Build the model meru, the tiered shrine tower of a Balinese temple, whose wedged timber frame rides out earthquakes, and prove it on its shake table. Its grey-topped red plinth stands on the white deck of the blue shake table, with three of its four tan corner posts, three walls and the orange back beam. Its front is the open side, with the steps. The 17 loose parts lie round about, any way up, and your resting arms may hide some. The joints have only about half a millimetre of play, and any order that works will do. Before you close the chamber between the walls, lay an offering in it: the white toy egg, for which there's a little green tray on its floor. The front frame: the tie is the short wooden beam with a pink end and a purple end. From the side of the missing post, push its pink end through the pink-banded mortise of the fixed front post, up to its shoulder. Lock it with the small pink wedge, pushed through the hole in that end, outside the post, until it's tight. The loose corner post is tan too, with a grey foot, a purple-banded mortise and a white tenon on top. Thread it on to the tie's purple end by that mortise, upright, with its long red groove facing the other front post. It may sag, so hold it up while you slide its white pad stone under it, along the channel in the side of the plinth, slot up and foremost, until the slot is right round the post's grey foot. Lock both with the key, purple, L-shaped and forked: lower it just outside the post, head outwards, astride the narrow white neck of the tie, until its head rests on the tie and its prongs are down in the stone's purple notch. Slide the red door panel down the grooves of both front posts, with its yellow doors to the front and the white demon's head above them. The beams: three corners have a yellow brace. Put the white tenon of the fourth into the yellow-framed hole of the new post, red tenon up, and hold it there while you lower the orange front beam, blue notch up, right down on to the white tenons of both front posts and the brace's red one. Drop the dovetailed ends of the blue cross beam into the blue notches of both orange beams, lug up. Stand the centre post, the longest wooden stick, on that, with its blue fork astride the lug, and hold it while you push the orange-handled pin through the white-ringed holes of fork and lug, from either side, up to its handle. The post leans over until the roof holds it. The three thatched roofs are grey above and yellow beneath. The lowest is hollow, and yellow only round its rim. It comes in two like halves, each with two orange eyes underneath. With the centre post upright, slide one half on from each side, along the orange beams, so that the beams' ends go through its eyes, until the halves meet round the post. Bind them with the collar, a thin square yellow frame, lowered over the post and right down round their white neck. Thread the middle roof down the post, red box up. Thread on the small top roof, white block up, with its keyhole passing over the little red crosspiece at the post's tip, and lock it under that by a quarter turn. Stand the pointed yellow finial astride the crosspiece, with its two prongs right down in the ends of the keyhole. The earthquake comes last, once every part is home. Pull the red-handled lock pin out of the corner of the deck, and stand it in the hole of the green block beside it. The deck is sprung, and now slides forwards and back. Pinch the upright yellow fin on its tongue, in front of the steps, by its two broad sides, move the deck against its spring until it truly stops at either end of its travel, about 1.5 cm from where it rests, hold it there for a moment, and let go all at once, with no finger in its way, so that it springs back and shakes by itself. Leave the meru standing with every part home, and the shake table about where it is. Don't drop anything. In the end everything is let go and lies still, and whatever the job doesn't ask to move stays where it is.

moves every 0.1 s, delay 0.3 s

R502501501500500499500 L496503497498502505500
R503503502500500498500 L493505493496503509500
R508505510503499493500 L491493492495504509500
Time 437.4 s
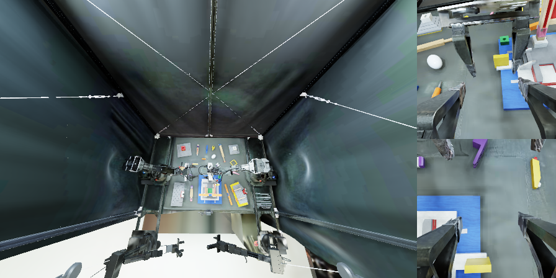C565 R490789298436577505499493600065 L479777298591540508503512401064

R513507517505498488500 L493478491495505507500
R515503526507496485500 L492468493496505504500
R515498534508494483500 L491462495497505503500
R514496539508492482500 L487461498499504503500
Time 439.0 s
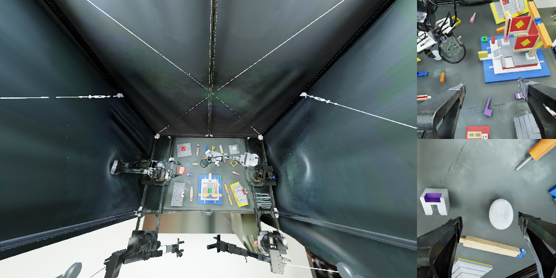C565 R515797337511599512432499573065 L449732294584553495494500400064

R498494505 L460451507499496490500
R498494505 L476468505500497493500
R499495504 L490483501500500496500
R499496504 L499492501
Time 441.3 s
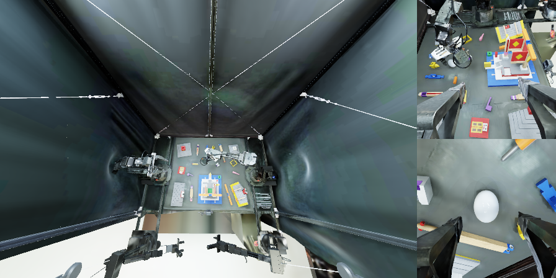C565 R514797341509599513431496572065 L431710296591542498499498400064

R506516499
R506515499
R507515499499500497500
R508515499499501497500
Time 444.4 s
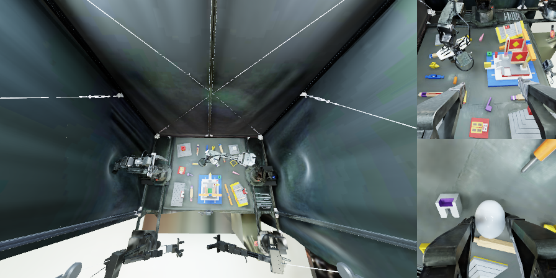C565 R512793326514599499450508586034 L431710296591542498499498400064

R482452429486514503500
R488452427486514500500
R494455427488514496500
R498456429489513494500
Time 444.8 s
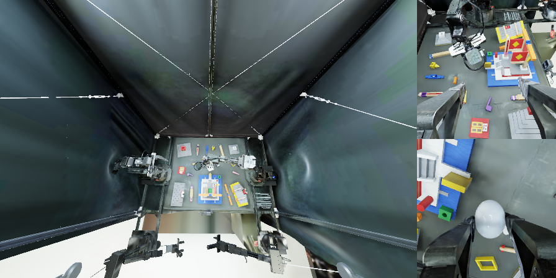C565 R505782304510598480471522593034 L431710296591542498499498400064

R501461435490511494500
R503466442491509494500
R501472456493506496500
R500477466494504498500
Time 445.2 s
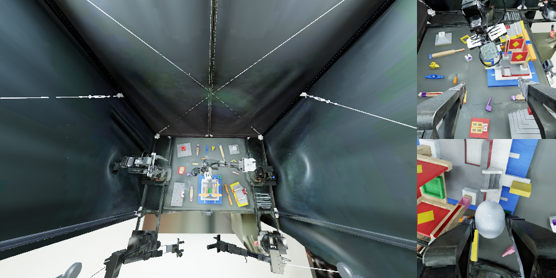C565 R505771281514593466493535593034 L431710296591542498499498400064

R499485479496502500500
R498490489
R498492493
R498493494
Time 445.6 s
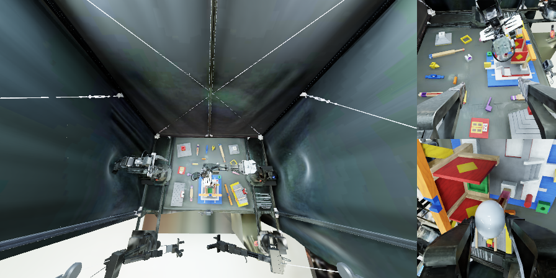C565 R507765270517590459504541591034 L431710296591542498499498400064

R498494494
R498494493
R499495494
R499496496
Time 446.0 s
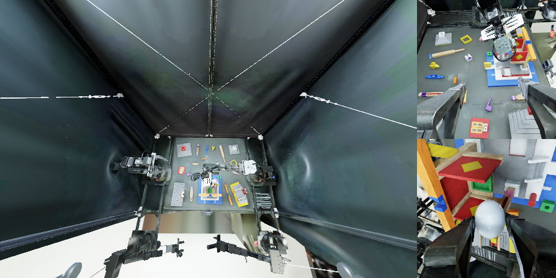C565 R507764269517589459504541591034 L431710296591542498499498400064

R499498498
hold
hold
hold
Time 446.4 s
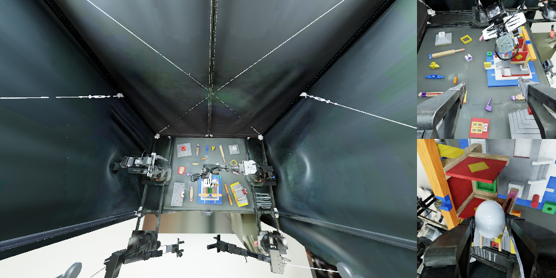C565 R506763268516589458502542591034 L431710296591542498499498400064

hold
R497504496500500502500
R494508492500501504500
R496515487
R499520485
R502521485
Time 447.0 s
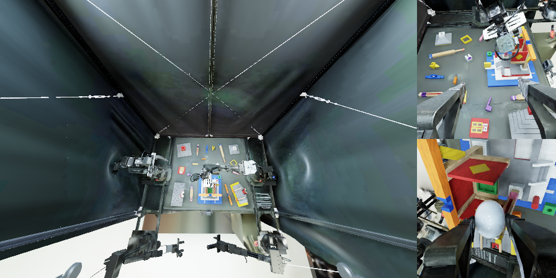C565 R505764267514590458502542591034 L431710296591542498499498400064

R503520487
R503515491
R504514494
R505514495
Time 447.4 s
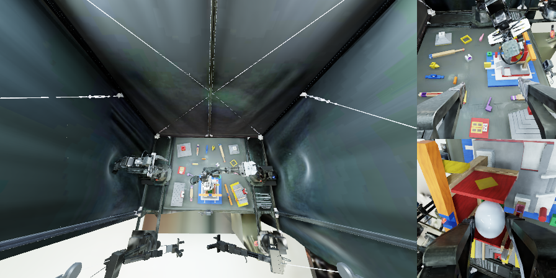C565 R504770262512590458502542591034 L431710296591542498499498400064

R505513495
R504511495
R503511496
R503510497
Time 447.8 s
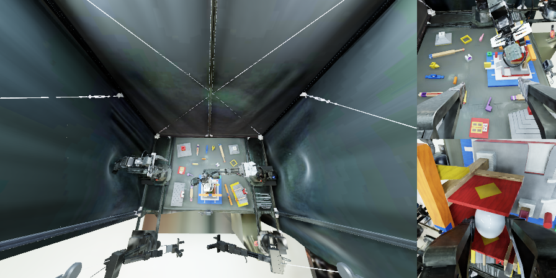C565 R505774260512590458502542591034 L431710296591542498499498400064

R504510498501499498500
R505511498
R505510498
R504510499
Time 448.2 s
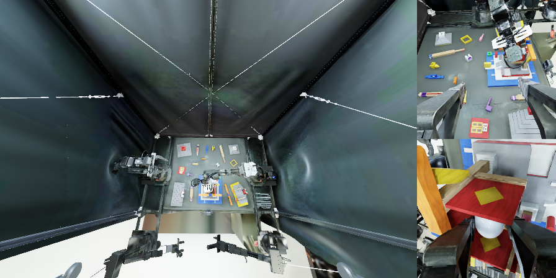C565 R505776259512590458502542591034 L431710296591542498499498400064

R504508500
R504508500
R504508500
R503507501
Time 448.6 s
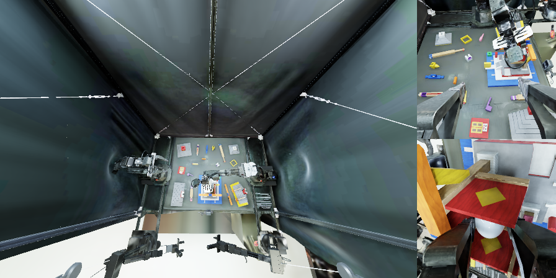C565 R505777259512590458502542591034 L431710296591542498499498400064

R503505500
R501504500
R501502500
hold
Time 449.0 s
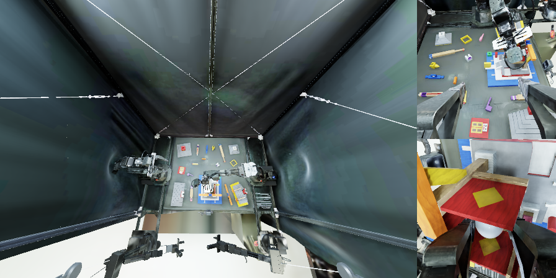C565 R506778259513590459502541591034 L431710296591542498499498400064

hold
hold
hold
R499499500500500500514
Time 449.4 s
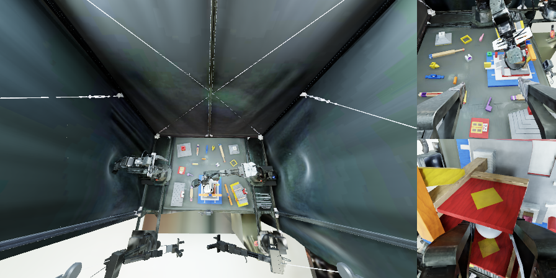C565 R506779259514590459502541591034 L431710296591542498499498400064

R499499500500500500509
hold
hold
hold
hold
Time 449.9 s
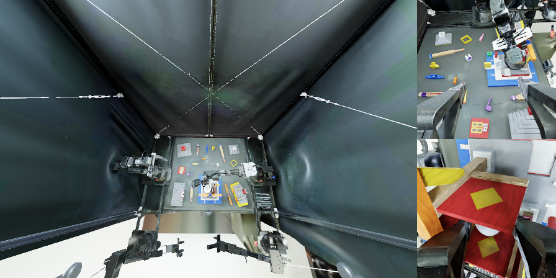C565 R506779259514590459502541591043 L431710296591542498499498400064

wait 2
R500498501
R502497502500500499500
R502493504
R501488507500500499500
R499483511
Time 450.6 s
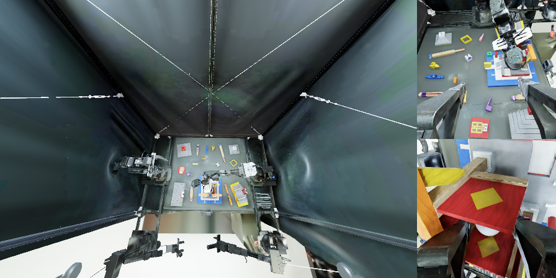C565 R506778259514590459502541591043 L431710296591542498499498400064

R499479512
R495477518499499501500
R493476522498497504500
R492481527495489508500
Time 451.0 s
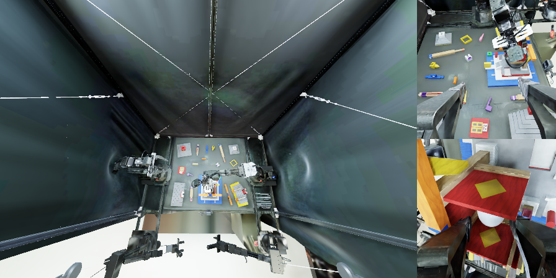C565 R507774260517590459500541591043 L431710296591542498499498400064

R492487529492482511500
R493491531489476514500 L508504497504504503475
R494493531488474516500 L515508494508507506475
R495494531488473518500 L531520487513513512485
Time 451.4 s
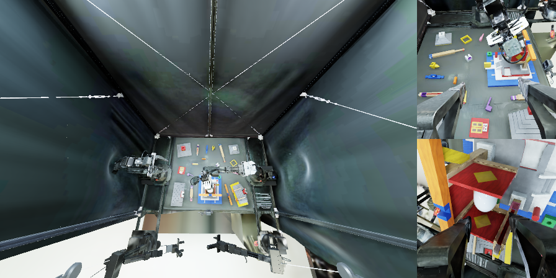C565 R505767267515589457484545588043 L431710296591542498499498400064

R496495531488473519500 L542529483517517516500
R496495528488473519500 L548540477519521518500
R497496526488473519500 L548545476520522519500
R498499521488473519500 L543550473519523519500
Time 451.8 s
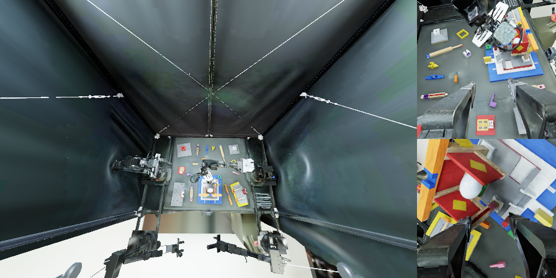C565 R503766277513585449443549567043 L440717293584554493485512402039

R500502517488473519500 L538552470518525519500
R502506514488473519500 L531554470517525518500
R503506512487473519500 L527555469516525517500
R504508512487474519500 L521556468515526516500
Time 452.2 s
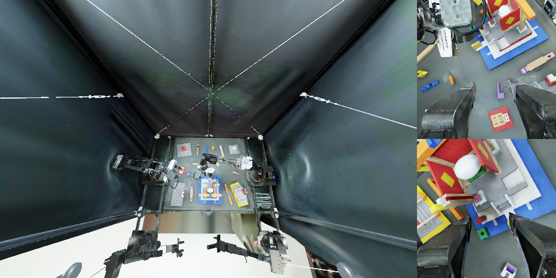C565 R502765284513580441413538533043 L456736285563576488453527416039

R504509511487475519500 L516557468514527516500
R504509509488480516500 L510558470513528516500
R504509506489483513500 L506559471513528515500
R504506504493491506500 L500557473511526515500
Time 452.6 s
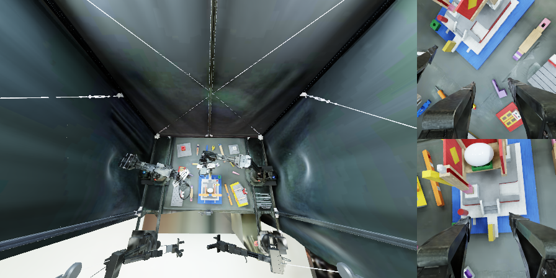C565 R502767287514574434401513494043 L464760275538592489422525442039

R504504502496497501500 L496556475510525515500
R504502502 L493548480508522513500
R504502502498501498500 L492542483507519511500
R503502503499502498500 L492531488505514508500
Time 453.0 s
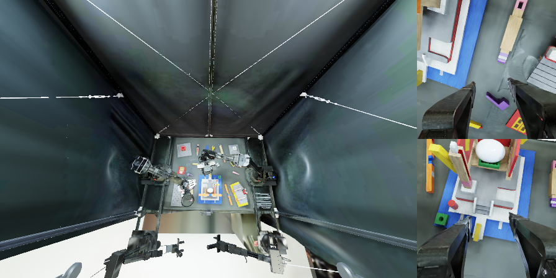C565 R502769288515570431402500478043 L465784266513599495404512475039

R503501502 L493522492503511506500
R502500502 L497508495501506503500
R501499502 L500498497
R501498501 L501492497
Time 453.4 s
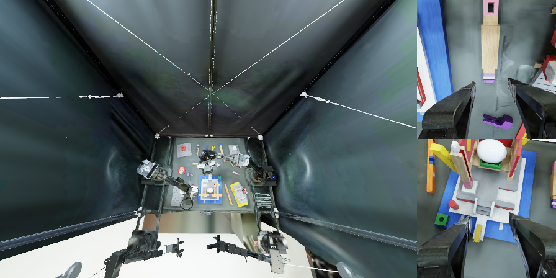C565 R503770288516570430402500478043 L461799262498600502400498495039

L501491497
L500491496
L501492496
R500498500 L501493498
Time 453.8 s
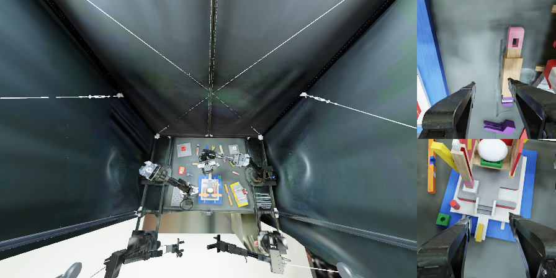C565 R503770289516569430402501479043 L461801262496600503400496496039

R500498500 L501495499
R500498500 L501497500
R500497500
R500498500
